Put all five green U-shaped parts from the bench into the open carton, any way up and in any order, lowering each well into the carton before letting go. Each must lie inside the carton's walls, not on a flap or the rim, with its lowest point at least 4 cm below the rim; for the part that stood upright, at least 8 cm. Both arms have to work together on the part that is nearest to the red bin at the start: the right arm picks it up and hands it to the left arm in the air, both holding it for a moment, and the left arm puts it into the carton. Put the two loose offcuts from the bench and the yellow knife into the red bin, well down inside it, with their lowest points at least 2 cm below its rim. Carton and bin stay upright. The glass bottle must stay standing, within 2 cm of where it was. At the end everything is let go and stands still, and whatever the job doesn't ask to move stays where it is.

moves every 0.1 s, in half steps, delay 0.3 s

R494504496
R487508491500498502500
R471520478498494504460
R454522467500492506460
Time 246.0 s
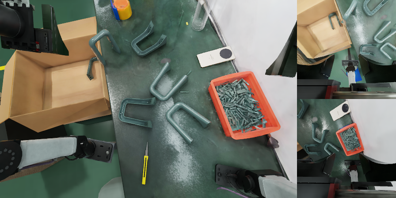C573 R575577288507587549598503482087 L424579312507588546599500484087

R441522456501492508471
R437518452503492510494
R439518452503496510500
R439522454501498512500
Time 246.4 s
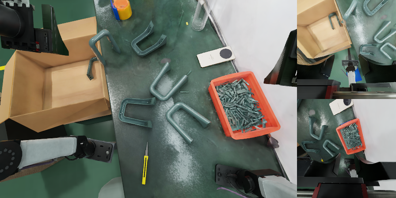C573 R572582285505590544599502485048 L424579312507588546599500484087

R439526456499498512500
R441526456497500510500
R441526456497500510500 L508506501500502500500
R441526456495502510500 L516510501500506500500
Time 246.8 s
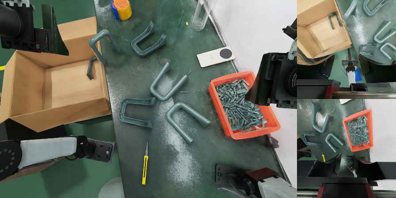C573 R561587277498591542600505493043 L424579312507588546599500484087

R443528454495504510500 L534524504500512500475
R443528454495506508500 L554532505500518500475
R443528454495506508500 L568538506502522500484
R445528456496506506500 L570534506506520498500
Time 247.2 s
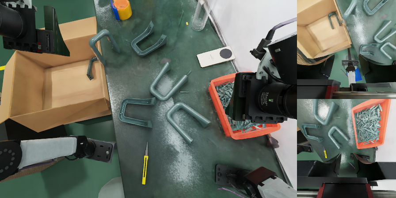C573 R551594270493593536600508498043 L425580312508589545599500484087

R447528457496508504500 L572532509508518499500
R447530459494508502500 L571530511508516499500
R447534459494510500500 L571530513508514499500
R446538463492512497500 L567534514508512499500
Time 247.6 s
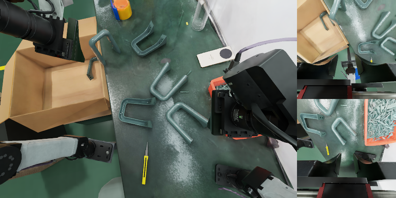C573 R540600262490595529599511501043 L435589312513591539596498471062

R444544462492512495500 L565538516506510500500
R444544464492512495500 L567540518506510500500
R444544462494512494500 L569544520504508500500
R444544462496514494500 L569552520502508502500
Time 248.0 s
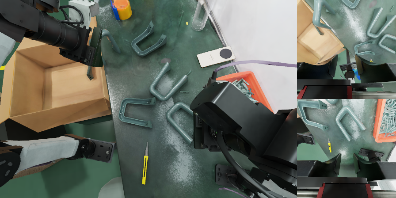C573 R530604253488596524599512502043 L447596313519591537591497460062

R446544463497514492500 L569556520500506502500
R448546463499514492500 L569554520502504502500
R448546465499514492500 L569552520502504502500
R446546463501514492500 L569554518502504502500
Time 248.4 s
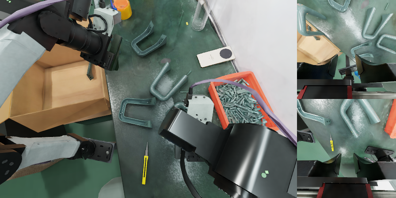C573 R520611246490598519599510501043 L458602314523591535587497451062

R446546465501516490500 L569554518502502504500
R446544465503516490500 L569558518502502504500
R442540468504514494500 L569558518502502504500
R438532470506514496500 L567558518502502502500
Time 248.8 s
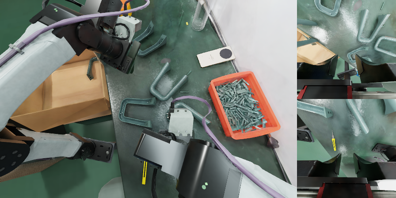C573 R509619237494599515600506498043 L471612315525591532584497445062

R436532470506512498500 L567558518
R438534470506512496500 L567556518504500502500
R459524483506510496500 L547538517
R463522486506510498500 L543534517504498502500
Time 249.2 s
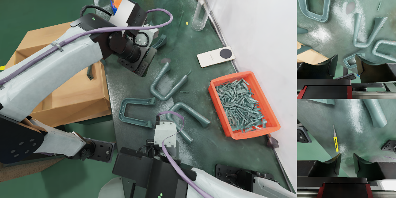C573 R500628230499599514600501495043 L482621317525592530581497441062

R469520490506508498500 L539526521506498500500
R467520486506506498500 L541526521
R475518490506504496500 L535518518
R480516495506504496500 L531510518506498498500
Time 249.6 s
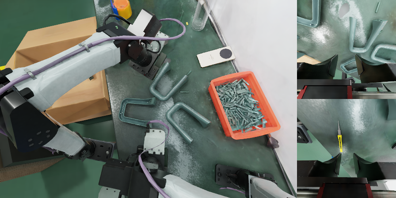C573 R494633226501599514600500493043 L489629317525593528580497440062

R484512499508504497500 L529506520508498499500
R486512499508502499500 L527508520506498498500
R488514497506502496500 L525510516
R488512499506502496500 L523510515
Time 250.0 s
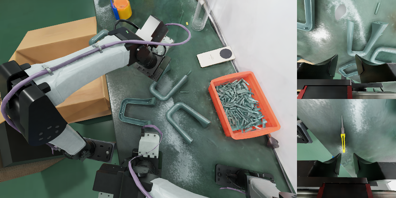C573 R489637223501599514600500492043 L493634317525593527579497439062

R492510501506502496500 L521504515
R492510501506502496500 L521504515506498500500
R494510502506500498500 L519506515
R496510502506500496500 L517506513
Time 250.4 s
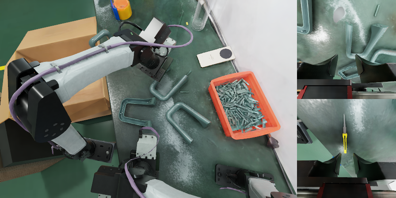C573 R487639222501599514600500492043 L496636319525593527579497438062

R498508502506500496500 L513502513
R502506504506502494500 L511498511
R504504504506502494500 L509496511
R504502504506502494500 L509498511
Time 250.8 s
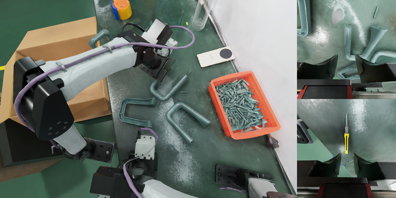C573 R486640222500599514600501492043 L497638319526593528578497438062

R504502504506502494500 L509498511
R504502504506502494500 L507498510
R504502504506502494500 L507498510
R504502504506502494500 L507498508
R506502504504500496500 L507498508
R508500505 L507498508
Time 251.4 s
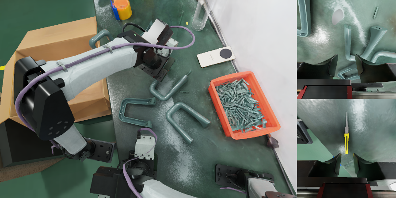C573 R485641221501599514600501492043 L498638319526592528578497438062

R510498503 L507498508
R510498503 L507498508
R510498501 L507498508
R510498501 L504498506
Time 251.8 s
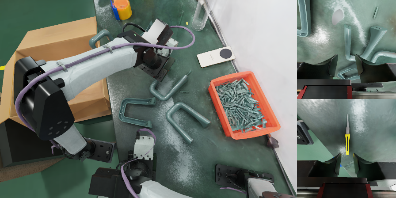C573 R485641222501599516600501491043 L498638319526592528578497438062

R510498501 L502498504
R510498501
R510498501
R510498501
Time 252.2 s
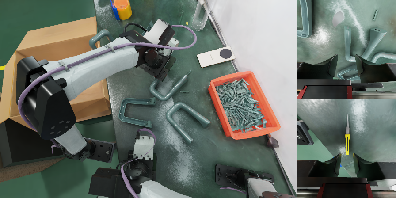C573 R485641222501599516600501491043 L498638320525592530579498439062

R510498501
R510498501
R508498501
R508500501
R506498500
R506498500
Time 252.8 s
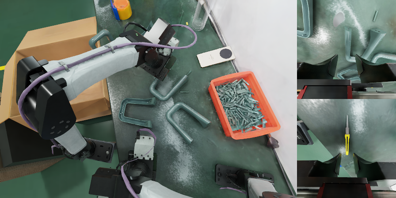C573 R485641222501599517600500491043 L499637320525592530579499439062

R506498500
R504510500 L500512500
R504520500500500496500 L502522498
R504534500 L506536498498502502500
R504550500 L506548496
R504558500 L502556494
R498560502500500498500 L499556492
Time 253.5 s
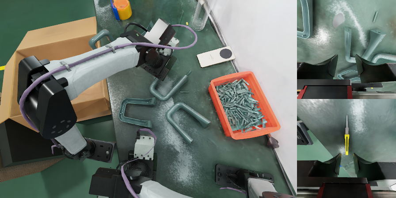C573 R485641222502599517600500491043 L499638321525592531579499439062

R490550503 L497548492
R488542503 L496542494
R490540503 L498538496
R492540503 L496538496
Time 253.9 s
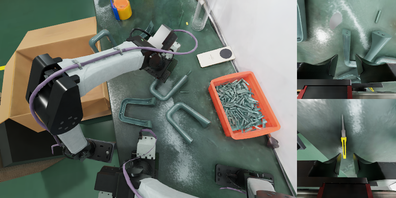C573 R487647222506598517600496491043 L501644321525592530579499438062

R492542503 L494540496
R494542504 L492540494496498504500
R494542504 L491540491496498504500
R494544504 L489540489
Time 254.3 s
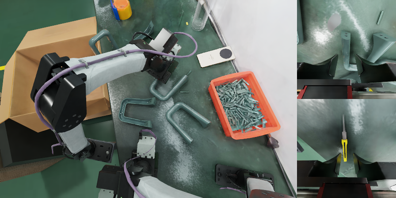C573 R487651222505598517600496491043 L502648322526592530579499438062

R496542504 L489532489
R498542504 L489526489
R498542504500500502460 L489520489496500504460
R498542504500500502460 L487520487496500504460
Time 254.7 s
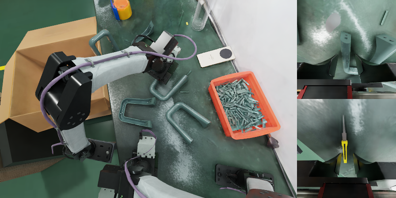C573 R487652222505598517600496491042 L502651322525592530579498439062

R508540503500500496477 L487520487496500504460
R510540503500500496488 L487520485496500504476
R510540503500500496487 L487520487496500504477
R510538503500502496487 L487520487496500504478
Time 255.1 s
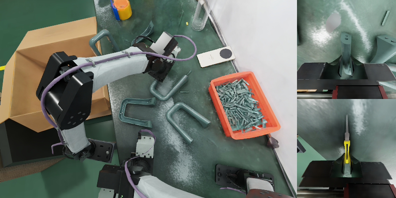C573 R485652222502599517600499492013 L502652323525592531579499439023

R510538503 L487520487496500504478
R506520502 L489502491498500502490
R502502502500500500490 L490484495
R502474502 L490458495
R502446502 L490432495
R500426502 L492412495
R498412502 L492400495
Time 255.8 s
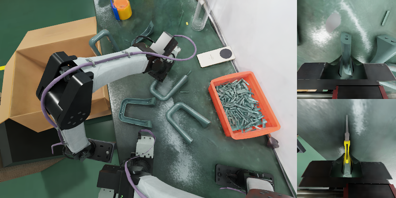C573 R485652222502599517600499492014 L502652323525592531579499439023

R502422502 L489410491
R508432503 L485420489
R508450503 L485436489
R504462502 L487446491
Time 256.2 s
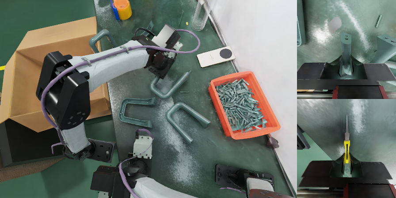C573 R484647222503599517600498492014 L503646323524592530579499439023

R502468502 L488452493
R498470502500500506490 L492452495
R496470504501500508490 L494452498504500494490
R494470504501500508490 L494452500504500494490
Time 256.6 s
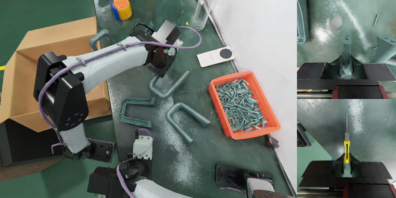C573 R485642222505598517600496492014 L502642323523593528579499439023

R494470504499500508490 L494452500504500494490
R494470502499500508490 L494452500504500494490
R494470502499500508490 L494452500504500494490
R494470502499500508490 L494452500504500494490
R492470501499500508490 L496456498504502494490
R492470501499500508490 L498470498
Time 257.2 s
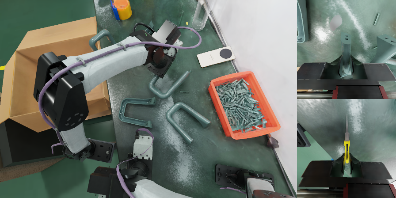C573 R486642222506598517600495492014 L502642322523593528579499439023

R492472501499500508490 L500488498
R494472502499500508490
R494474502499500508490 L498504498
R496474502499500508490
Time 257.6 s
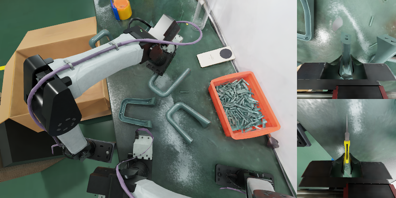C573 R485642222506598517600495492014 L502636322525592531579499439023

R496474502499500508490
R496474502499500508490
R496474502499500508490
R496474502499500508490
R496476502500500506490
R496482500
R498492500
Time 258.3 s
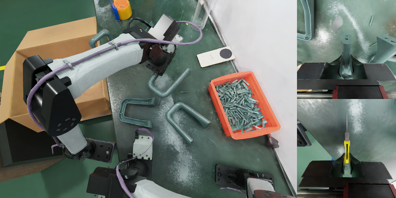C573 R485641222505598517600496492014 L502636322525592530579499439023

hold
hold
hold
hold
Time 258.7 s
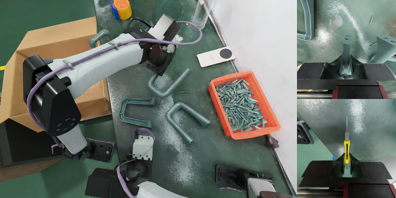C573 R485639222503598517600498492014 L502636322525592530579499438023

hold
hold
hold
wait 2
R508500503 L494496500500498502490
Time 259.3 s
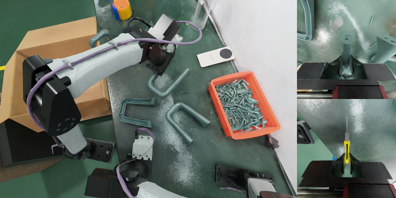C573 R485638222503598517600498492014 L501635322525592530579499438023

R516498507 L488490501
R537492520 L466476502500492502490
R558490532 L448464505500488500490
R576490541498498498490 L428450503502484500490
R577492543496494500490 L418442501502482498490
R576494541496492500490 L412448492500482500490
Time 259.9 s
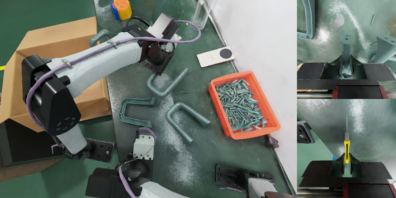C573 R487637223502598517600499491014 L499635323524593530580499440023

R574496541494490500490 L411460488498482502490
R570496539494488500490 L411470484496480504490
R572498537494486500490 L411472482494480504490
R572498535494486500490 L411470484496480504490
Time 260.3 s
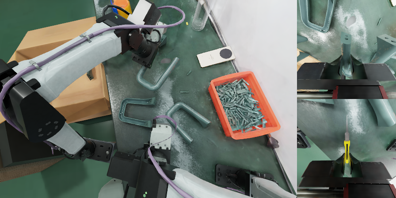C573 R498633230503598517600498490014 L489626326523591534585499447023

R574498535494486500490 L411470484496478502490
R574498535494486500490 L411470482496478502490
R578498533492486499490 L411472482496478504490
R580500531492486497490 L413472482494476504490
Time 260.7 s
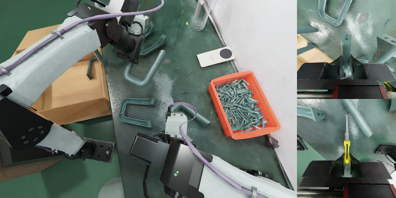C573 R511629239502599516600499493014 L474619327518591537591499458023

R580500529492486497490 L413474484494476502490
R582500527492486495490 L415470487496474502490
R582502527492488497490 L416462491498474500490
R580502527492490497490 L420454491500474500490
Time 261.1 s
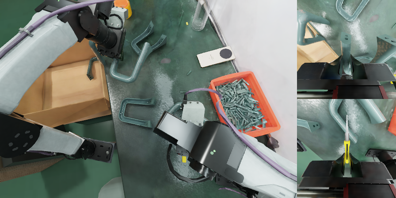C573 R523626247500599516600501495014 L460614327513592538595499470023

R581504525492490497490 L422450493502474500490
R579506525492492497490 L420454493502474500490
R579508525492492497490 L420458491502474500490
R576510527492494499490 L418462491500472500490
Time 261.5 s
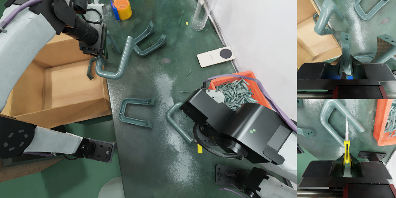C573 R535623255500599516600501494014 L446610328507593537599499485023

R574510529494496500490 L418464491500472500490
R572512529494496500490 L418466493500472500490
R570514531496496502490 L418474495500470500490
R568516532498498502490 L418484495498470500490
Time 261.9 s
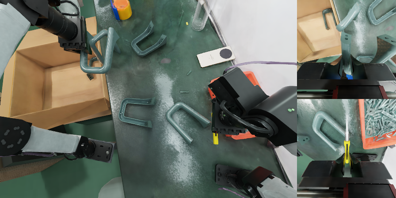C573 R548622262501599516600500491014 L432604328501592538600499500023

R568518536498498502490 L418494497498470500490
R563526542500498502490 L418508499496472500490
R563532550502498504490 L418520503494472500490
R559544556504498504490 L419534507494472500490
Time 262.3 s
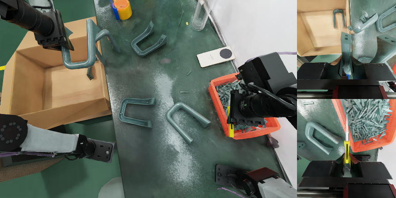C573 R562621267503599515599499486014 L418599329495591540599499516023

R554554562506498504490 L421542509494474500490
R544572559506494502490 L427554511498476500490
R539588551504492502490 L429564516500478500490
R526594538502490504490 L437582518500480500490
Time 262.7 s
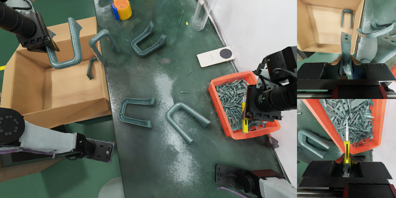C573 R574623271505599513598498481014 L404600328489592537595499531023

R516590531504492504490 L443590520500482500490
R504572528506494504490 L453598521502486500490
R500560524506494504490 L458600523504488500490
R498544524506496504490 L464602524506490502490
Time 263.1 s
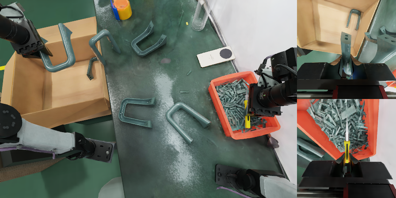C573 R581632274506599512598497481014 L394605327485593535591499541023

R497538518504498504490 L468602524506492502490
R497532514502498504522 L474604524506492502490
R495532510500498506522 L479604523506494502490
R495524512502500504519 L483606521506494502490
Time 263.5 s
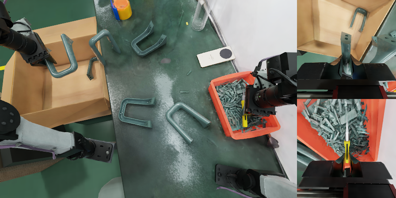C573 R582638276505599513599497483014 L387621327484593532588499547023

R493516516504502504500 L485606519506494502490
R493506514504502504500 L487608517506494502490
R493496514504500504500 L489608515506496502490
R493468512504500504500 L491608513506496502490
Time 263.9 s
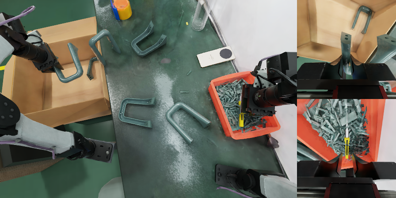C573 R582638277505599514599497483035 L385633327483593531587499549023

R491440509504500504500 L493606514508496503490
R492426501 L493604512508496503490
R492426494 L495604512506496502490
R493450488 L495604510506496502490
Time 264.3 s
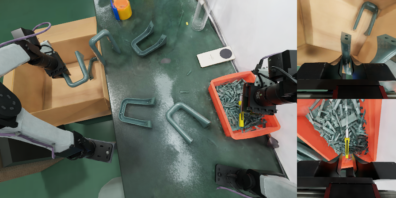C573 R582635278505599515599497483035 L384650328483594531587499549023

R493470488496502506500 L495606508506496502490
R493490490496502506500 L498606504506496502490
R492498494 L498606504506496502490
R492500501 L498604504506496502490
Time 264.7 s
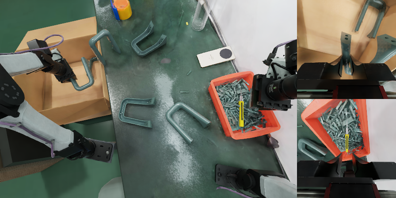C573 R582623279505598518599498483035 L384664329483593531587499549023

R492500505 L500604502506496502490
R492500507 L500574500506496502490
R492500507 L500568500506496502490
R491500509 L500562500506496502490
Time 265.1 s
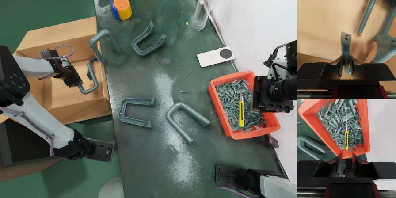C573 R582622277505599515599497483035 L384677329483593532587499549023

R493500510 L500568498504496500490
R494500508 L503554492
R494500508 L502544496
R495500508 L500536502506496502490
